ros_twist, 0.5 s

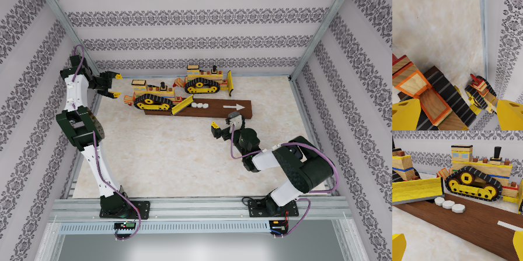R 358 -117 131, 89 44 -10, 44 -90 1, 93. L 551 386 155, 51 -49 -71, 71 -23 67, 66. Camera -102 2 848, 49 1 -87, -1 -100 -1

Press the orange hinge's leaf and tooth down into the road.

right_twist: {linear: {x: 0.000, y: 0.000, z: 0.000}, angular: {x: 0.00, y: 0.00, z: 0.00}}
right_gripper: {position: 0.093}
left_twist: {linear: {x: -0.008, y: 0.007, z: -0.030}, angular: {x: -0.11, y: 0.13, z: 0.07}}
left_gripper: {position: 0.066}
